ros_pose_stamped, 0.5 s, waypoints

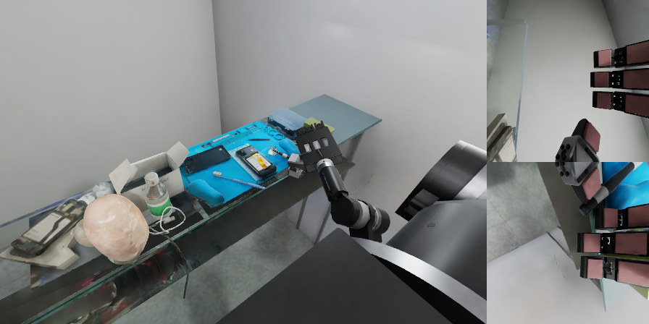R 477 -581 7, 80 16 -58, 20 -98 0, 15, tips -22 93 159, -18 112 141, -41 125 112, -37 144 88. L 502 279 245, 78 -57 25, -36 -75 -56, 42, tips -21 -99 156, -31 -140 156, -39 -161 133, -36 -178 105. Base. Head -36 41. Camera 96 -36 563, 61 -43 -66, -58 -82 0
right_pose: {position: {x: 0.4769, y: -0.5808, z: 0.0074}, orientation: {x: -0.885, y: -0.089, z: -0.455, w: 0.046}}
right_gripper: {position: 0.0147}
right_thumb: {thumb_x: -0.0219, thumb_y: 0.0930, thumb_z: 0.1591}
right_index: {index_x: -0.0178, index_y: 0.1119, index_z: 0.1407}
right_middle: {middle_x: -0.0410, middle_y: 0.1247, middle_z: 0.1119}
right_ring: {ring_x: -0.0368, ring_y: 0.1445, ring_z: 0.0875}
left_pose: {position: {x: 0.5020, y: 0.2792, z: 0.2453}, orientation: {x: 0.499, y: -0.356, z: 0.790, w: 0.006}}
left_gripper: {position: 0.0419}
left_thumb: {thumb_x: -0.0212, thumb_y: -0.0991, thumb_z: 0.1559}
left_index: {index_x: -0.0306, index_y: -0.1397, index_z: 0.1560}
left_middle: {middle_x: -0.0386, middle_y: -0.1614, middle_z: 0.1330}
left_ring: {ring_x: -0.0355, ring_y: -0.1785, ring_z: 0.1047}
base: {forward: 0.0000, left: 0.0000, turn_left: 0.000}
head: {pan: -0.630, tilt: 0.721}

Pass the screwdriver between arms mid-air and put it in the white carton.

right_pose: {position: {x: 0.4721, y: -0.5820, z: 0.0077}, orientation: {x: -0.885, y: -0.089, z: -0.455, w: 0.046}}
right_gripper: {position: 0.0138}
right_thumb: {thumb_x: -0.0215, thumb_y: 0.0932, thumb_z: 0.1589}
right_index: {index_x: -0.0229, index_y: 0.1091, index_z: 0.1384}
right_middle: {middle_x: -0.0411, middle_y: 0.1241, middle_z: 0.1113}
right_ring: {ring_x: -0.0369, ring_y: 0.1439, ring_z: 0.0871}
left_pose: {position: {x: 0.5019, y: 0.2794, z: 0.2453}, orientation: {x: 0.499, y: -0.356, z: 0.790, w: 0.006}}
left_gripper: {position: 0.0411}
left_thumb: {thumb_x: -0.0211, thumb_y: -0.0992, thumb_z: 0.1559}
left_index: {index_x: -0.0303, index_y: -0.1404, index_z: 0.1565}
left_middle: {middle_x: -0.0383, middle_y: -0.1622, middle_z: 0.1335}
left_ring: {ring_x: -0.0356, ring_y: -0.1783, ring_z: 0.1046}
